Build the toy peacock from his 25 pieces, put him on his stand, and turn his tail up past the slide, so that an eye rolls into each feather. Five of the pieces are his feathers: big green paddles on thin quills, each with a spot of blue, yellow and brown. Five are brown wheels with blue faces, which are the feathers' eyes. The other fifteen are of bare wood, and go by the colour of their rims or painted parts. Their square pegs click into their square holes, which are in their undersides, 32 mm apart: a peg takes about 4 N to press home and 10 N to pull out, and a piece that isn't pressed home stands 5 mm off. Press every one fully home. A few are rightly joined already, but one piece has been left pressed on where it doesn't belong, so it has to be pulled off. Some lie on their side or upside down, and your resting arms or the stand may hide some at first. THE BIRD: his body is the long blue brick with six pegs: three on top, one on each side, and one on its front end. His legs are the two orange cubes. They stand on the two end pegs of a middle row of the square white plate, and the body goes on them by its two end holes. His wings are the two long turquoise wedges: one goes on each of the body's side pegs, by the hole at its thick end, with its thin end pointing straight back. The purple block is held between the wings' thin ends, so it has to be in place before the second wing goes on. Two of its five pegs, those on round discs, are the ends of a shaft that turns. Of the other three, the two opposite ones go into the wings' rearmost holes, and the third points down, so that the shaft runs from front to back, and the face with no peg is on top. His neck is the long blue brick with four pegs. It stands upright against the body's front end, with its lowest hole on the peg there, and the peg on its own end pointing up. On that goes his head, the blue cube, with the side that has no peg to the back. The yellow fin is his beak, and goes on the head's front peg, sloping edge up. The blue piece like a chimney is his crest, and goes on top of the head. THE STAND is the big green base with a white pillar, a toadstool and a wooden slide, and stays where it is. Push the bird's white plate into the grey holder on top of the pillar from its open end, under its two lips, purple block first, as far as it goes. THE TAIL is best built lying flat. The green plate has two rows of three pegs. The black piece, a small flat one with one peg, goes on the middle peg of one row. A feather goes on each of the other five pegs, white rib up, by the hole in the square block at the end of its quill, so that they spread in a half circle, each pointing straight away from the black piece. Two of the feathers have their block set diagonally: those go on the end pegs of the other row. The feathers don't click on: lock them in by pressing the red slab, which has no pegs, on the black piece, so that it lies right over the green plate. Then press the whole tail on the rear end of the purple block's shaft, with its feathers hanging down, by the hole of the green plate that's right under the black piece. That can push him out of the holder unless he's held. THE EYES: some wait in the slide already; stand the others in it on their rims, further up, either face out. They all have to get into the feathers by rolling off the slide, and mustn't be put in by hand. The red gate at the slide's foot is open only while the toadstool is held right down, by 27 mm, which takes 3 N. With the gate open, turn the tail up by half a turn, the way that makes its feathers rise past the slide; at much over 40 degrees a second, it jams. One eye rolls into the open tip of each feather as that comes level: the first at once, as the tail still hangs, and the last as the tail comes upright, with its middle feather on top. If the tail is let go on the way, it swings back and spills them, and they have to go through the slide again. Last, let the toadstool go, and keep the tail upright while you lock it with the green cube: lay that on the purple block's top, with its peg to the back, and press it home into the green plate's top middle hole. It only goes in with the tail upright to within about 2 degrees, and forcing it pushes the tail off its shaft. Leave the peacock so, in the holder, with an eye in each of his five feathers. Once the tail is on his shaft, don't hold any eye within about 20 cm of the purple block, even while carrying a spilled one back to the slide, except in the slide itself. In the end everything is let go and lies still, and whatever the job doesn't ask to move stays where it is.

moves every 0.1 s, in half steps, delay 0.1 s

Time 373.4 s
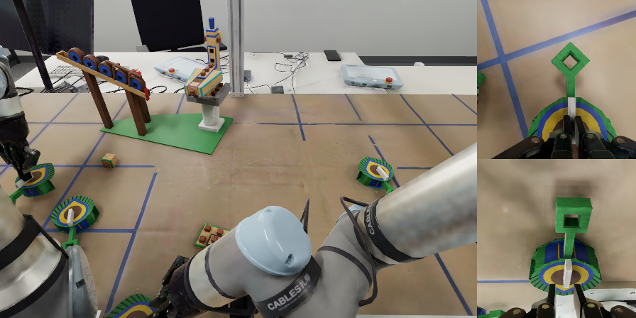C542 R460628292438578502497500400021 L356628376492597476406500534007

hold
hold
hold
hold
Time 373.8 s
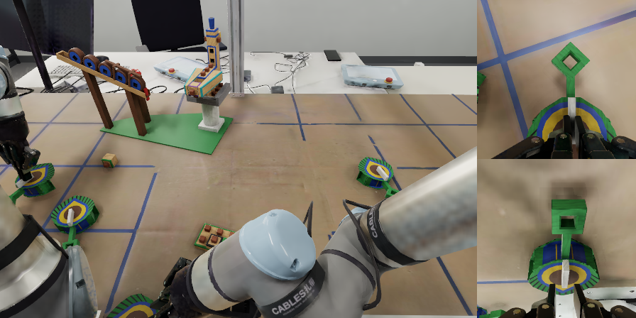C542 R460628292437578502496500400021 L356628376492597476406500534007

R492506498500502500512
R486514498500502500512
R478520498502504500512
R474522498502502500512
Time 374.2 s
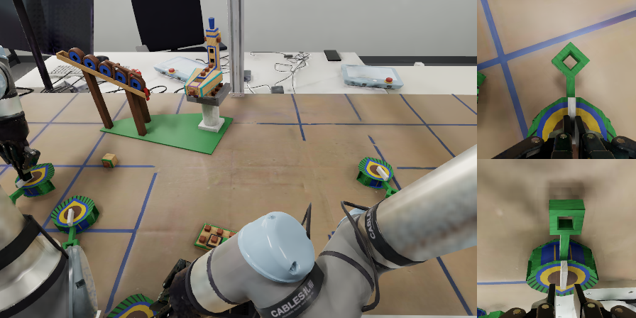C542 R459629291437578503496500400031 L356628376492597476406500534007

R472526500
R474526500
R478522502
R482518502
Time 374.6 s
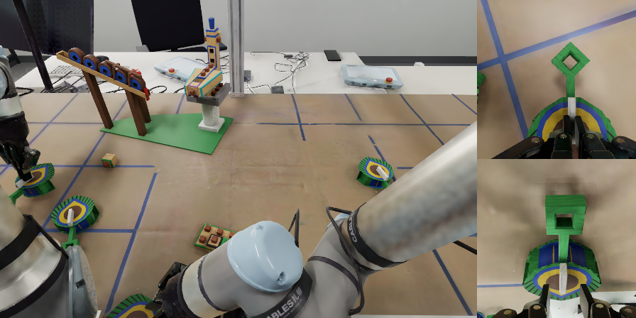C542 R456632291437578503495501400033 L356628376492597476406500534007

R484516502
R486514502
R488512502
R492508504500502500467
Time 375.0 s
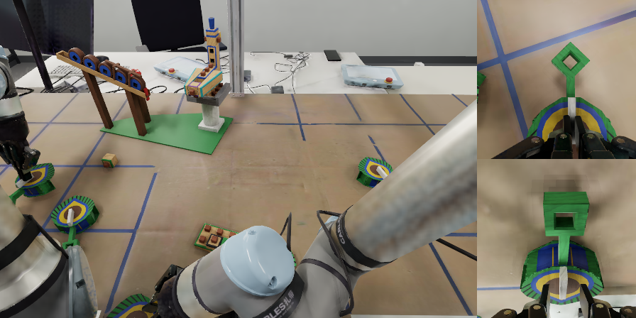C542 R454634291437578503495501400033 L356628376492597476406500534007

R494506504500502500467
R496502504500500500467
hold
R498500502500500500481
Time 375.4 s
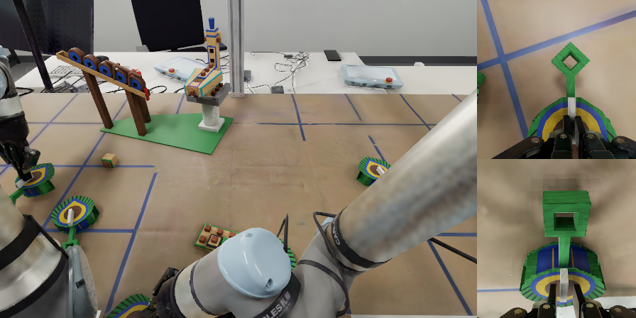C542 R454635291437578504495501400007 L356628376492597476406500534007

R498500502500500500493
R498500502500500500493
R500500502500500500493
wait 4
R500492500
R500482498
R500472498
R500466500
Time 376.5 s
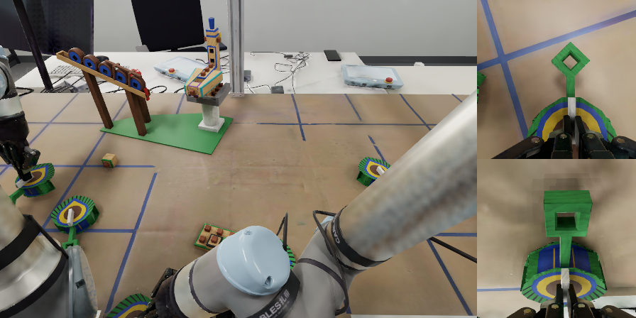C542 R454634292438578503495500400007 L356628376492597476406500534007

R498462500
R498460500
R498468500
R500478500
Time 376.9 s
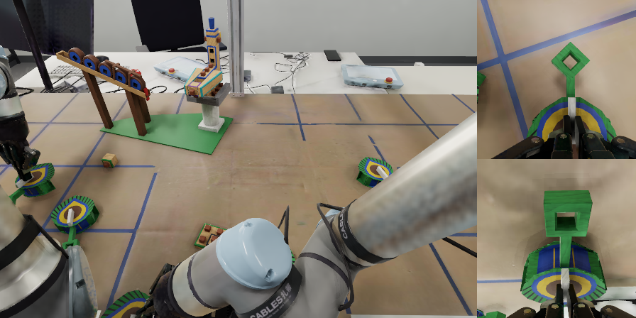C542 R454629292438578503495500400007 L356628376492597476406500534007

R500486498
R500492498
R498496500
R498498500
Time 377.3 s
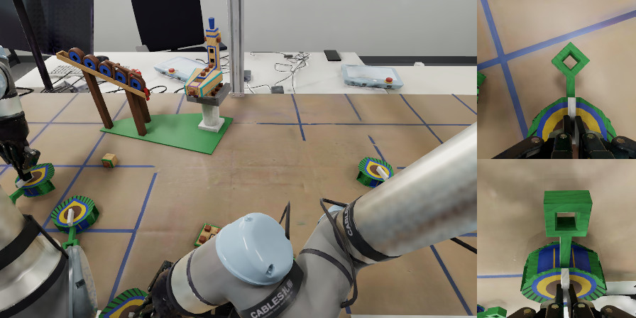C542 R454628292438578503495500400007 L356628376492597476406500534007

R498498500
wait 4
R496500528500504500493
R489502604500516502493
R488502702500530502493
R499506790498544504493
R505506752498538504493
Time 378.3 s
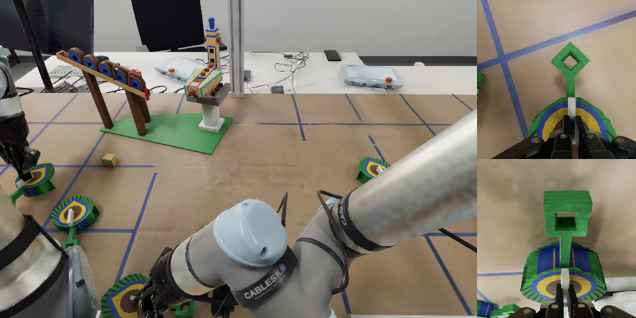C542 R452627306437577509487501401007 L356628376492597476406500534007

R523506764500540504493
R530506720500532502493
R526506660500522502493
R519506604500514500493
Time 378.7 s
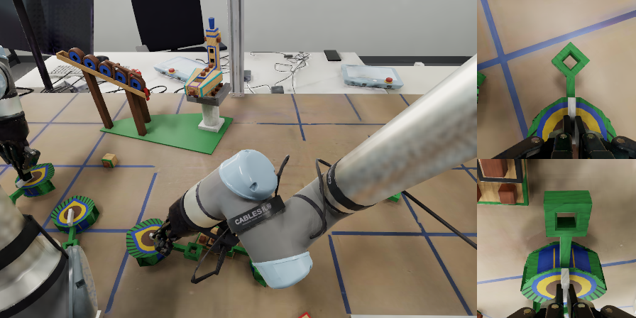C542 R454628336438577518472500404007 L356628376492597476406500534007

R513504558500508500493
R506504528
R504502514
R502502506
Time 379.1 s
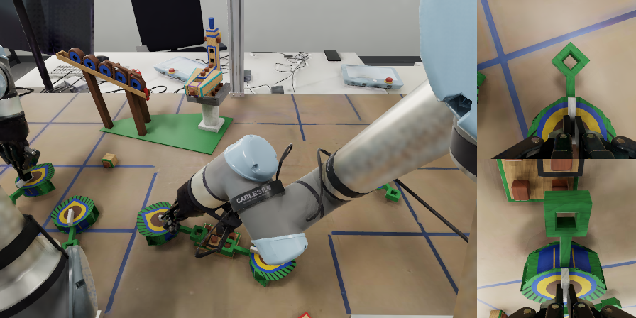C542 R455628343439576520469500405007 L356628376492597476406500534007

R502502504
hold
hold
hold
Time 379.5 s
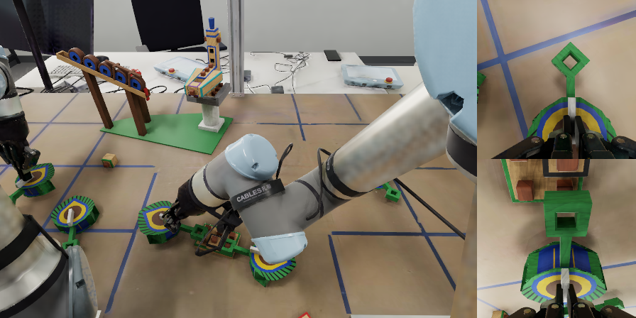C542 R456629344439577520468500405007 L356628376492597476406500534007

hold
R504504496
R506506496
R508506496
R506510496
R504510498
R502510498
R502512498
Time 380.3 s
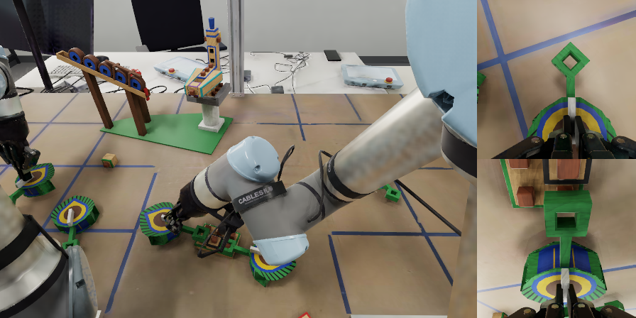C542 R456630343439577520468500405007 L356628376492597476406500534007

R500512498
R500512498
R500510498
R500508498
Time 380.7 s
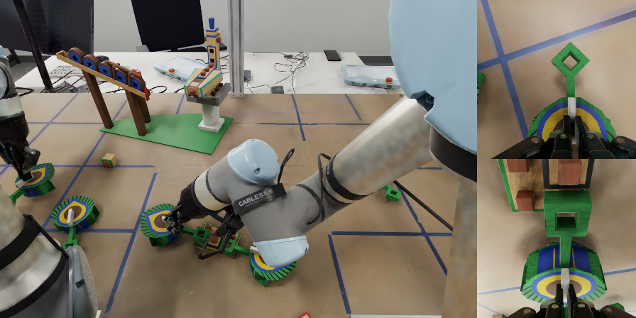C542 R456631343439577521468500405007 L356628376492597476406500534007

R500508498
R500508498
R500508498
R500508498
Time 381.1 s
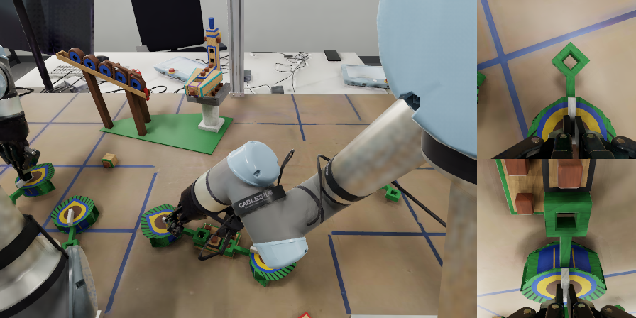C542 R456632343439577521468500405007 L356628376492597476406500534007

R500508498
R500510498
R500510498
R500510498
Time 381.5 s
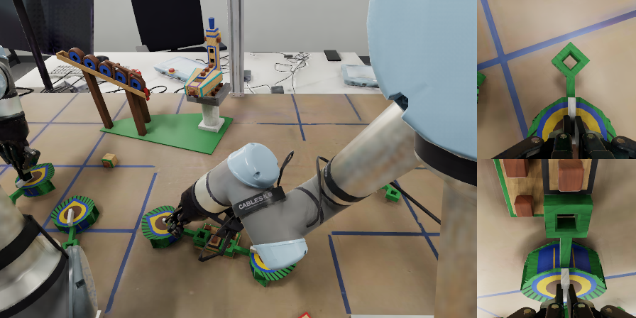C542 R456633343439577521468500405007 L356628376492597476406500534007

R500508498
R500506498
hold
hold
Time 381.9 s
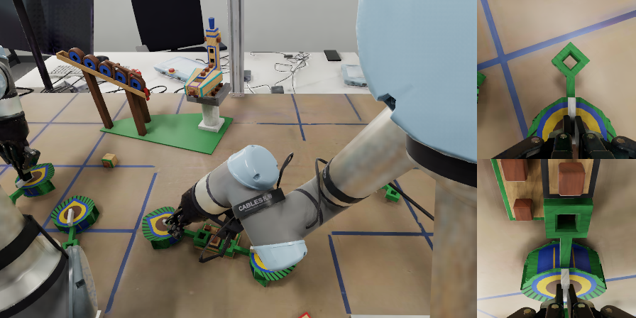C542 R456634343439577520468500405007 L356628376492597476406500534007

hold
hold
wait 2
R500498500500498500514
R500498500502498500514
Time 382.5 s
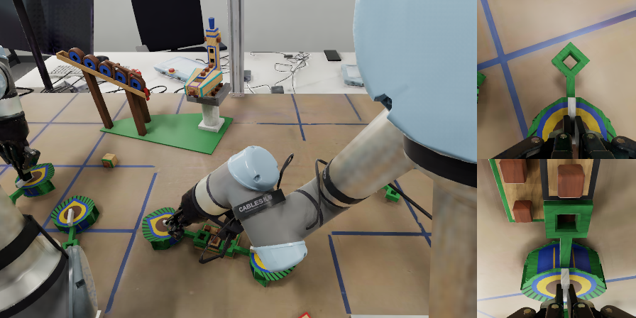C542 R456634343439576520469500405007 L356628376492597476406500534007

R500498500502498500514
R502498502502500500514
R502498502500500500506
hold
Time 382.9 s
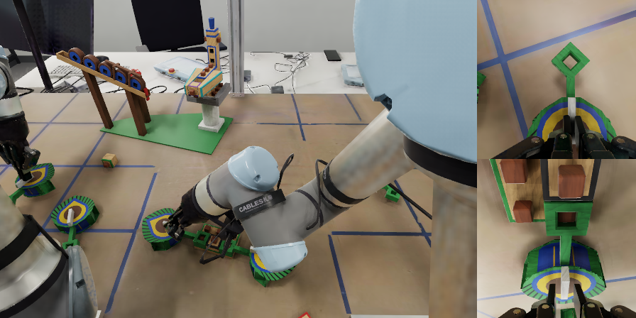C542 R456634343439576520469501405021 L356628376492597476406500534007

hold
hold
hold
hold
